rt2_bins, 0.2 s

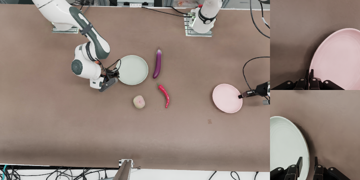R 455 -96 52, -22 42 -88, 42 -77 -48, 29. L 565 722 25, 5 -45 -89, 14 -88 45, 5. Camera 873 32 1037, -32 0 -95, -2 100 0

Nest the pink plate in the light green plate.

0 112 107 148 109 118 125 54 128 128 136 128 128 128 254
